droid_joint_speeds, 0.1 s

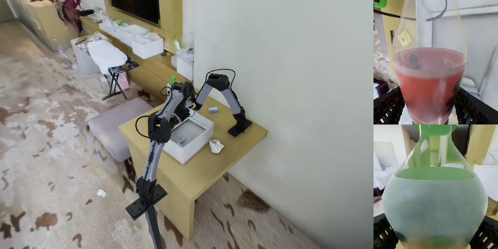R joints 29 123 56 69 34 0, 510 -231 146, 99 -10 4, -10 -99 -1, 90. L joints -69 129 143 -92 -15 19, 209 -8 206, 31 -8 -95, -95 -8 -30, 74. Camera -546 628 1040, 54 -51 -67, -68 -73 0

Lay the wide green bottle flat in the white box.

[0.01, 0.00, 0.00, 0.00, 0.01, -0.01, 0.19, 0.02, -0.19, -0.79, 0.56, 0.02, 0.01, 0.37]
